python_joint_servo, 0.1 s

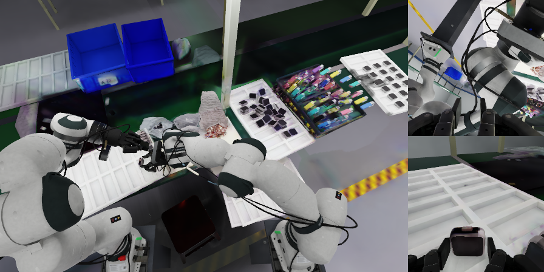R joints 55 59 1 -81 128 146 -149, 411 348 37, 8 91 -40, 100 -8 1, 55. L joints 23 -16 -7 -147 -56 91 -70, 354 255 320, -11 -88 -46, 91 9 -40, 30. Camera -104 3 1147, 52 0 -86, -4 -100 -2
right.servo_j([0.961, 1.030, 0.022, -1.422, 2.239, 2.545, -2.599])
right.gripper.move(0.055)
left.servo_j([0.403, -0.275, -0.116, -2.574, -0.977, 1.588, -1.219])
left.gripper.move(0.030)

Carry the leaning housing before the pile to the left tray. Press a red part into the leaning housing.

right.servo_j([0.923, 0.897, 0.026, -1.612, 2.256, 2.495, -2.648])
right.gripper.move(0.056)
left.servo_j([0.386, -0.243, -0.172, -2.534, -0.950, 1.620, -1.275])
